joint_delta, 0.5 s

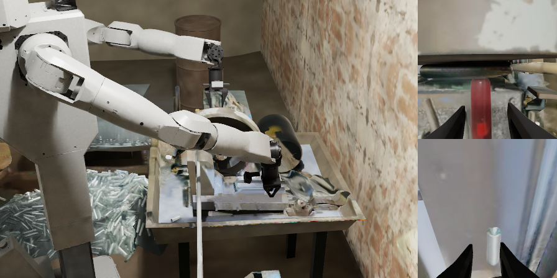R joints -58 -21 84 30 51 44 35, 748 -248 54, 12 8 -99, 39 91 12, 27. L joints 69 30 -77 -80 6 24 79, 625 -3 345, -14 -35 -93, -93 37 0, 43. Camera -171 -1661 1260, 36 79 -50, 91 -42 0

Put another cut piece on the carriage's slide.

R495402469685443473613501 L500500500500500500500501
